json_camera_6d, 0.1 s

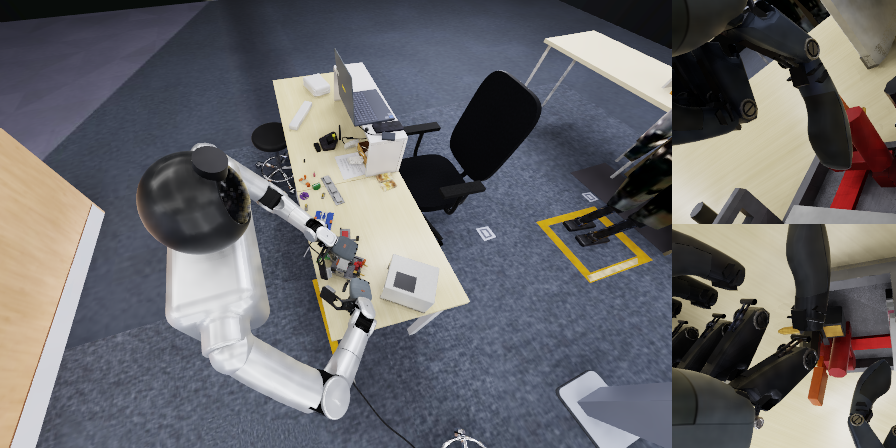R 30 285 1025, -34 51 79, 6 -83 56, 36, tips 22 90 50, 6 151 132, -22 87 78, -43 102 82, -63 120 75. L 27 162 1115, 6 44 90, -94 -28 20, 55, tips 20 -58 58, 16 -152 141, -18 -101 59, -38 -117 63, -56 -130 67. Camera 1081, 0 -56 -83
{"right": {"position": [0.030, 0.285, 1.025], "rotation": [-0.937, -0.240, -0.252, 0.061, -0.826, 0.560], "gripper": 0.036, "thumb": [0.022, 0.090, 0.050], "index": [0.006, 0.151, 0.132], "middle": [-0.022, 0.087, 0.078], "ring": [-0.043, 0.102, 0.082], "little": [-0.063, 0.120, 0.075]}, "left": {"position": [0.027, 0.162, 1.115], "rotation": [-0.339, 0.852, -0.398, -0.939, -0.282, 0.198], "gripper": 0.055, "thumb": [0.020, -0.058, 0.058], "index": [0.016, -0.152, 0.141], "middle": [-0.018, -0.101, 0.059], "ring": [-0.038, -0.117, 0.063], "little": [-0.056, -0.130, 0.067]}}

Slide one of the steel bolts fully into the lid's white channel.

{"right": {"position": [0.030, 0.285, 1.025], "rotation": [-0.937, -0.240, -0.254, 0.060, -0.826, 0.560], "gripper": 0.040, "thumb": [0.022, 0.090, 0.050], "index": [0.006, 0.151, 0.132], "middle": [-0.022, 0.086, 0.078], "ring": [-0.043, 0.102, 0.082], "little": [-0.063, 0.120, 0.075]}, "left": {"position": [0.023, 0.140, 1.107], "rotation": [-0.327, 0.854, -0.405, -0.944, -0.277, 0.178], "gripper": 0.055, "thumb": [0.020, -0.058, 0.058], "index": [0.016, -0.152, 0.141], "middle": [-0.018, -0.101, 0.059], "ring": [-0.038, -0.117, 0.063], "little": [-0.056, -0.130, 0.067]}}
